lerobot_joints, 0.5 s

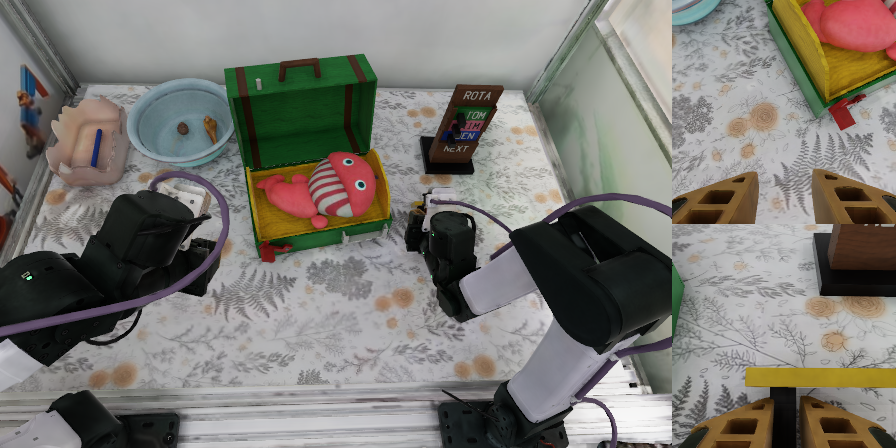R joints 18 107 23 57 16 8, 383 -227 30, 89 0 -45, 0 -100 0, 12. L joints -40 58 49 -43 -17 -19, 242 164 182, 62 -16 -77, -25 -97 0, 26. Camera -5 1 702, 48 -7 -88, -4 -100 6
{"right_j1.pos": 18.1, "right_j2.pos": 107.1, "right_j3.pos": 22.8, "right_j4.pos": 56.8, "right_j5.pos": 16.3, "right_j6.pos": 8.0, "right_grip.pos": 13, "left_j1.pos": -40.1, "left_j2.pos": 58.4, "left_j3.pos": 49.2, "left_j4.pos": -43.3, "left_j5.pos": -17.1, "left_j6.pos": -19.3, "left_grip.pos": 28}

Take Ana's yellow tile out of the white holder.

{"right_j1.pos": 17.8, "right_j2.pos": 112.4, "right_j3.pos": 21.5, "right_j4.pos": 63.3, "right_j5.pos": 15.7, "right_j6.pos": 7.7, "right_grip.pos": 0, "left_j1.pos": -40.1, "left_j2.pos": 58.4, "left_j3.pos": 49.2, "left_j4.pos": -43.3, "left_j5.pos": -17.1, "left_j6.pos": -19.3, "left_grip.pos": 29}
